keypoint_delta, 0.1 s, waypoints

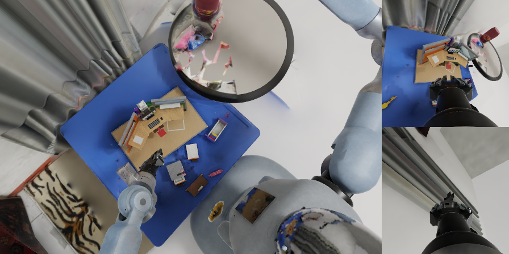R -33 551 451, -93 -30 -22, 37 -66 -66, 36. L -116 1122 83, 14 82 56, 78 -44 45, 16. Camera 1304, 0 99 15, 100 0 0

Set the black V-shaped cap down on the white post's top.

R481521488511484471485532517 L500500500500500500500500500
